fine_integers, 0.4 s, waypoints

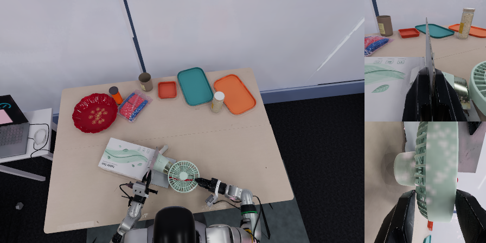R 214 -93 76, 35 91 -21, 9 19 98, 38. L 254 120 139, 95 -32 -6, -32 -95 1, 1. Camera 73 -32 1076, 41 0 -91, -4 -100 -1
21388,-9318,7567,4383,22449,18224,3815,25358,12011,13866,21116,-3374,19798,150

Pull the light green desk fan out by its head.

21260,-11286,8116,4452,22146,18162,0,25517,13245,13889,21237,-3216,20093,0
